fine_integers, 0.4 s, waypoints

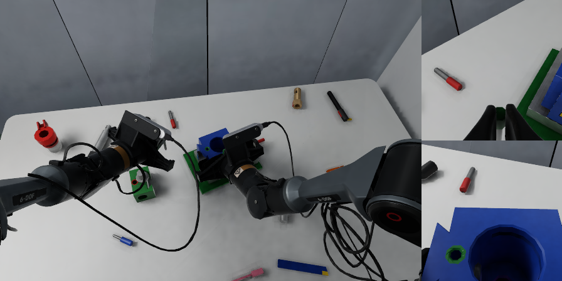R 385 -21 97, 83 28 -47, 32 -95 0, 87. L 403 113 149, 65 -54 -52, -64 -76 -1, 9. Camera 10 48 710, 55 -8 -83, -14 -99 0
38550,-2096,9718,-25288,-4102,-15087,8728,40320,11255,14896,23363,-8602,13099,905

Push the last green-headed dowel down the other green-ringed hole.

39111,-1946,9296,-25727,-4292,-14541,4644,40322,11251,14911,23348,-8602,13128,0
